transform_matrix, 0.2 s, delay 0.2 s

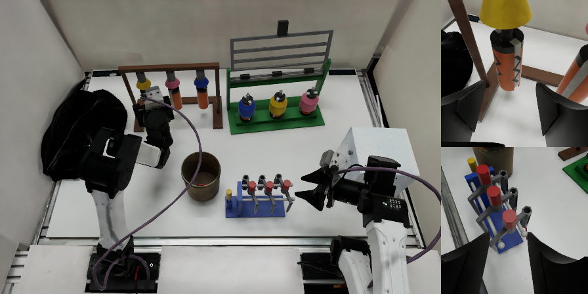R 169 -190 190, 44 85 -28, 89 -45 2, 46. L 503 265 115, 94 35 -4, 35 -94 -1, 67. Camera -178 14 954, 52 1 -85, 0 -100 -2
right matrix: 0.112 0.893 0.437 0.169 0.262 -0.450 0.854 -0.190 0.959 0.019 -0.284 0.190; gripper: 0.046
left matrix: 0.046 0.347 0.937 0.503 0.005 -0.938 0.347 0.265 0.999 -0.011 -0.045 0.115; gripper: 0.067

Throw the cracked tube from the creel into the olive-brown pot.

right matrix: 0.111 0.893 0.436 0.169 0.261 -0.450 0.854 -0.190 0.959 0.019 -0.283 0.190
left matrix: 0.044 0.354 0.934 0.505 0.009 -0.935 0.354 0.266 0.999 -0.007 -0.044 0.116
